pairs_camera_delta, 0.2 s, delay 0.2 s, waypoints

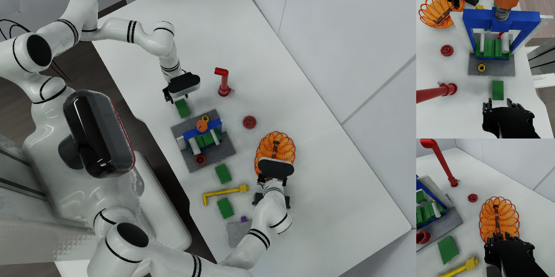R 205 113 1319, 12 -25 96, 98 18 -7, 30. L -100 -142 1390, 6 40 92, -92 39 -10, 46. Camera 1347, -1 -27 -96

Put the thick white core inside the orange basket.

R: position x=+0 y=+0 z=+0 rotation rx=-0.3 ry=-0.2 rz=+0.0 grip=+1 | L: position x=+0 y=+0 z=+1 rotation rx=+0.0 ry=+0.3 rz=-0.4 grip=+1
